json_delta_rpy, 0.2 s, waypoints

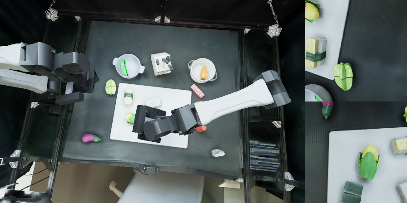R -146 12 97, 4 59 -81, 99 -12 -3, 74. L 35 274 132, -14 -27 -95, -14 96 -26, 57. Camera -199 12 827, 21 0 -98, 4 -100 1

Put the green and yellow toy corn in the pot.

{"right": {"position": {"x": 8.0, "y": 14.6, "z": 0.8}, "rotation": {"roll": 0.7, "pitch": -0.6, "yaw": -6.7}}, "left": {"position": {"x": 0.0, "y": -0.3, "z": 0.3}, "rotation": {"roll": 0.0, "pitch": 0.1, "yaw": -0.1}}}
